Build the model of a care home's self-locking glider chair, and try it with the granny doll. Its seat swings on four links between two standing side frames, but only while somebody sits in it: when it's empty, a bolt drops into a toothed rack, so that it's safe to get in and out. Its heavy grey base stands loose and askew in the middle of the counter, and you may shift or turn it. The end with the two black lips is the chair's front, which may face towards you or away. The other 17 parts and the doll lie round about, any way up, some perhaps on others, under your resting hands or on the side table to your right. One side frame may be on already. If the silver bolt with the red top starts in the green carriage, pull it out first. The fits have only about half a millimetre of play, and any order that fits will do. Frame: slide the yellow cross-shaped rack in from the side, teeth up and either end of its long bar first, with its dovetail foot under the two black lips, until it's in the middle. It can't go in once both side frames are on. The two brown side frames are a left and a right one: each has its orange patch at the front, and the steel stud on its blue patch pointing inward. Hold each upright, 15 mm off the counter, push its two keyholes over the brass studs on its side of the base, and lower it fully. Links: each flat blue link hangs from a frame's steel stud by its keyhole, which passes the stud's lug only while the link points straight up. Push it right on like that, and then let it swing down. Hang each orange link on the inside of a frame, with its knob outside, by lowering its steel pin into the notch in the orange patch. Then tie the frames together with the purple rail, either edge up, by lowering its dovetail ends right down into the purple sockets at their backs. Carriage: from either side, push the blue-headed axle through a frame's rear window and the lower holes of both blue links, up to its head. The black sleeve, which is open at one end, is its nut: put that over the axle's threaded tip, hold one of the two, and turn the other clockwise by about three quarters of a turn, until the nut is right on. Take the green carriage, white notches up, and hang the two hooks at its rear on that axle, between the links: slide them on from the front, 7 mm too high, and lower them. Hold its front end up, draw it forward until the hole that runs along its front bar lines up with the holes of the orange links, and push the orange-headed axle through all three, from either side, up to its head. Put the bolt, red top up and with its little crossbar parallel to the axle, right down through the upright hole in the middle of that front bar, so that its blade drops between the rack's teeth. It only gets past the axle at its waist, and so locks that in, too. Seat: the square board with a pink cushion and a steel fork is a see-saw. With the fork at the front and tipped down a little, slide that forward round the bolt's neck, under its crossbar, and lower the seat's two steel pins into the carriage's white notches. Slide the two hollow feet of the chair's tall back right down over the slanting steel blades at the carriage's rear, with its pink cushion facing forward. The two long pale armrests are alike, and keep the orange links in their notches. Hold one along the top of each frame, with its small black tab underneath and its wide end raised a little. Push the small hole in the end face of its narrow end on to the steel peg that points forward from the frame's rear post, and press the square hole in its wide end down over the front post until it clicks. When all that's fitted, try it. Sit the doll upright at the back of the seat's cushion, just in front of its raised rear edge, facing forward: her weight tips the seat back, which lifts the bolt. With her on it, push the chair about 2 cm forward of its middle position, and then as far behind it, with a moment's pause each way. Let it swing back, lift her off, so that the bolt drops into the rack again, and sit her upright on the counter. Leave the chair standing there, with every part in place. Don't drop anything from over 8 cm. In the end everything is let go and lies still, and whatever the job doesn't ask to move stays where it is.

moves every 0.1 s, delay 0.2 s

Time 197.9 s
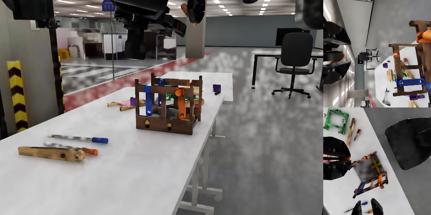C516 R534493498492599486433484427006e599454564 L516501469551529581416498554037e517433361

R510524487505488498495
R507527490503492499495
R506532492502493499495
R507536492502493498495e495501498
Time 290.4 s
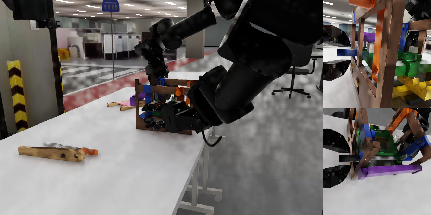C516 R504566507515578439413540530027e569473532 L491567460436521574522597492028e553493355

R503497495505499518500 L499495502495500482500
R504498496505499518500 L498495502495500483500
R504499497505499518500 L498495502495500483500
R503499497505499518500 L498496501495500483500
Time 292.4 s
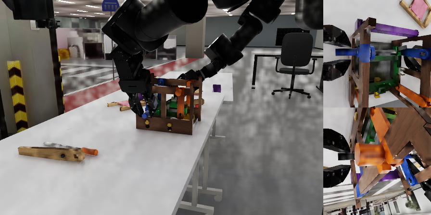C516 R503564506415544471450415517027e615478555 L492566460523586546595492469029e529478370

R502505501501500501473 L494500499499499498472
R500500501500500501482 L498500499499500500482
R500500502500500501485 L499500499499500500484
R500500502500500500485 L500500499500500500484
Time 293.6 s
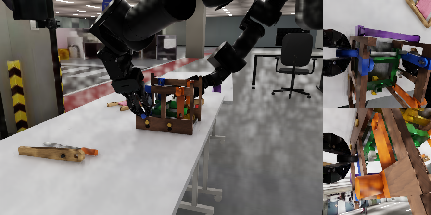C516 R504566506412537472458411515016e615481553 L490565461530585544594482471017e527477377

R500499499494500482490 L504500499506501518490
R500499500494500482490 L504500499506500518490
R500499500495500483490 L504500499506500518490
R500499501495500483490 L504500499506500518490
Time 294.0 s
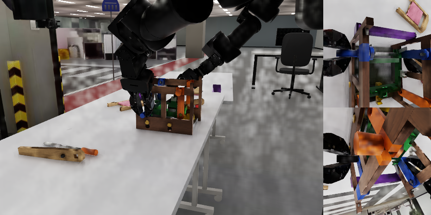C516 R504566506423556468437426522016e614476556 L490565461507586551595510470017e531479364

R500499501495500482490 L504501499506500518490
R500499501495500482490 L504501500505500517490
R498499501495500483490 L503501499505500517490
R498499501495500483490e486503495 L503501498506500518490
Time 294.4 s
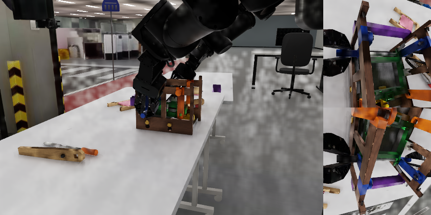C516 R504566506441572463419447527016e609474558 L490565461484580558588539472017e538481354

R498499500495500483490e484505493 L503501498506500518490
R497500501494501483490 L503502498505500518490
R498500501495501483490 L503502499505500517490
R498500501495501483490 L503502498506500517490e518512497
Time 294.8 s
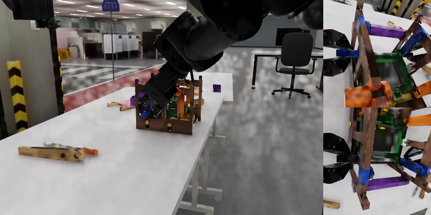C516 R505566505461581456409472529016e603474556 L490565461463567564573564476017e544483349

R497500501495501482490 L502503498506500518490e518514499
R497500502495500482490 L501503498505499517490
R498500502495500483490 L501503499505500517490
R498501501495501483490 L501503499505500518490
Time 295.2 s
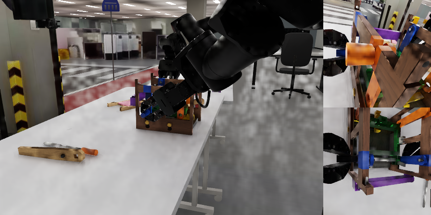C516 R505566505484585450405500531016e593475551 L491565461447548570553583483017e550488348

R500500500500500500490 L500500500500500500490
R500500500500500500490 L500500500500500500490
R504500498498499495490 L500496501502501505490
L500502498
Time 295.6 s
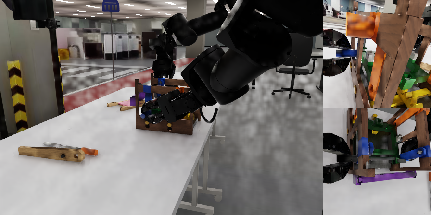C516 R504566505495584446406514531016e585475547 L491565461441538571541590486017e552491350

hold
hold
hold
R500500499500500500516 L499499500500499500515
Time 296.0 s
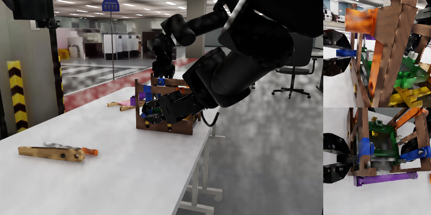C516 R504566505498584445406517530016e584475546 L491565461440535572538592487017e553491350

R500500499500500500516 L499499500500499500515
R500500499500500500513 L499499500500500500512
R500500500500500500505 L501500501500500500505
hold
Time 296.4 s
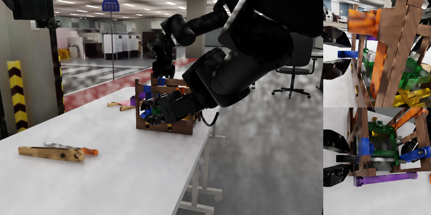C516 R505566505498584445406517530027e584475546 L490565461440535572538592487027e553491350

hold
L502500501
hold
R500491505 L509496491
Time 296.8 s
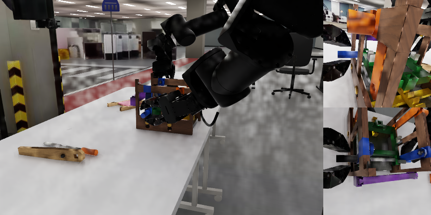C516 R505566505498584445406517530029e584475546 L490565461440535571538592487030e553491350

R501482511 L516491481
R500474518 L516491474501498498500
R499469520 L515491474502496495500
R499476514 L509493481502496496500
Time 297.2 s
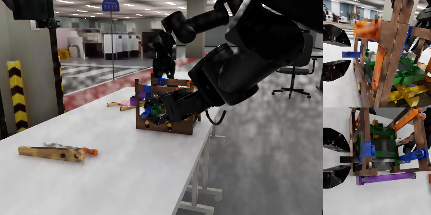C516 R505562508498584445406518530030e585473548 L494563456439535571538592487030e555489345

R499489506 L497496487503492494500
R500498500 L488500487505487489500
L484500486506486488500
L484500486505486489500
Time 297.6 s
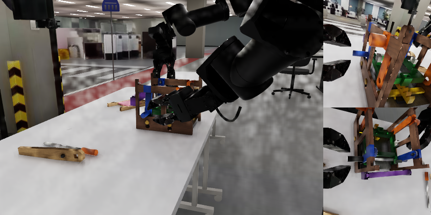C516 R505554513498584446406517530030e586469552 L496561448436539566548588495030e558486339

L484500485505486489500
L485499486506486488500
L484500486505486488500
L484500487505486489500
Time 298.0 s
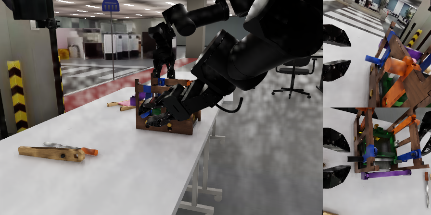C516 R505554513498584446406517530030e586469552 L490563442431547556563577513030e559486339

L485499487506486489500
L484500486506486488500
L483500486505486488500e506507505
L483499486505486489500e506508506
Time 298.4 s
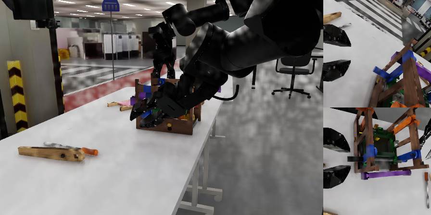C516 R505554513498584445406517530030e586469552 L485564436430555545571562533030e560488339

L485500486506485488500
L484500484505485488500
L482500484505485489500
L482501483505485489500
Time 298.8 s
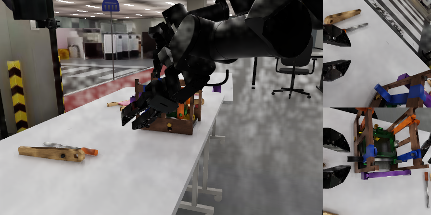C516 R505554513498584445406517530030e586469552 L479564431433565536572545552030e562490342

L483502483505486488500
L482501483505486488500
L481500484505485489500
L481500484504485489500
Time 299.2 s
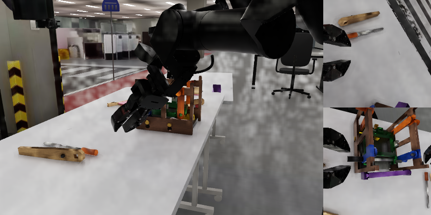C516 R505554513498584445406517530030e586469552 L474566425440575528567527569030e561493346

L488499489502491493500
L488498490503492495500
L490501490503491492500
L488501489503491493500
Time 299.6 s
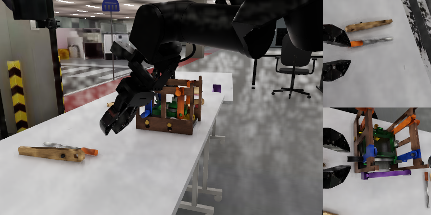C516 R505554513498584445406517530030e586469552 L469566420446581523557515581030e558495352

L491499494502494497500
L495501494501495496500
L495500495502495495500
L491499493502494496500
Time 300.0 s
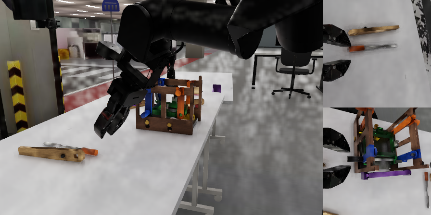C516 R505554513498584445406517530030e586469552 L466567417451585521550507586030e556496356

L493500493501495496500
L494500494502495495500
L494499495502495497500
L496500496
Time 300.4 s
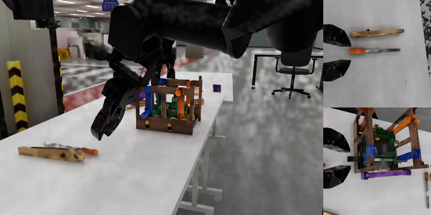C516 R505554513498584445406517530030e586469552 L464567415456587520544502590030e554496359

hold
hold
hold
L494513502500501499500
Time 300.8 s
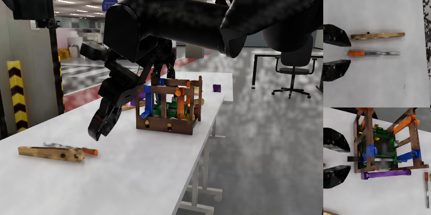C516 R505554513498584445406517530030e586469552 L463567414456588520541500591030e552496360

L487525505
L489525504
L493519504
L493515503
L493513503
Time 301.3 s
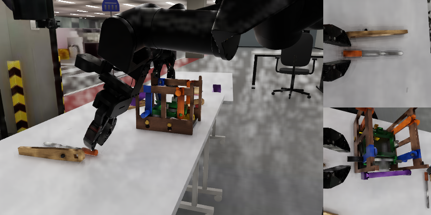C516 R505554513498584445406517530030e586469552 L459575416457588520541499591030e550495363

L497507502499500500470
L499502501499500500470
L499500500500501500480
L499500499500501500486
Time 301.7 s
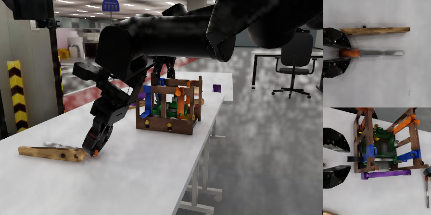C516 R505554513498584445406517530030e586469552 L457579417457588520541500591018e548495365

L499500499499500501486
L499500498499500501485
L500493500
L501487501
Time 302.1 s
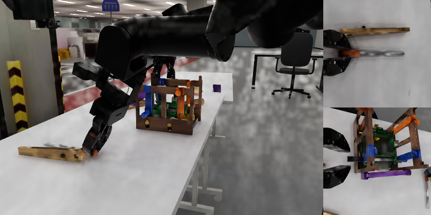C516 R505554513498584445406517530030e586469552 L457579416457588519542500591016e548495365

L499474500
L499464499
L497475500
L496491500
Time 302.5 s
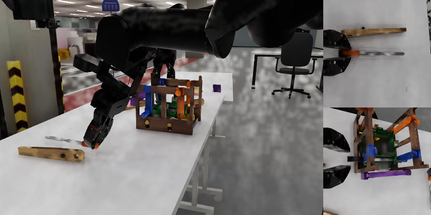C516 R505554513498584445406517530030e586469552 L458572417458589520542500591016e548494364

hold
hold
R502496503503497504513 L504485499500503500490
R504493506505493507513 L508471499500507500490
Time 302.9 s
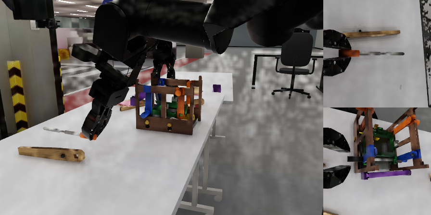C516 R505554513498584445406517530030e587469552 L457568417457588520542500591016e547494363

R506493507506491508510 L506462498500508501490
R504497504503495505500 L503477499500505501490
R505494505504493507500 L507480500501509501490e495484477
R506491508508489510500 L517477499501516500490e494475465
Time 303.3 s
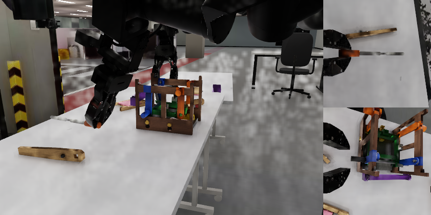C516 R506552515495587450403507523042e591467555 L460558416460588523550500587016e546491358

R508491508509487512500 L517481495499518502490
R507490505509487512500 L520491499499519502490
R508491504508488512500 L523499500499519500490
R507490501508487513500 L521499498500519500490
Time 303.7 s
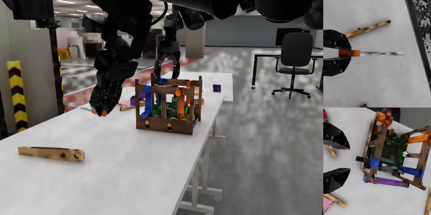C516 R508548518488590459401490508042e596464559 L466551416465588533567499574016e545482347

R507490500508487512500 L521499499500519501490
R508491497507487512500 L522501497499518501490
R508490497507487512500 L523502499500518500490
R509491496507487512500 L522503498500518500490
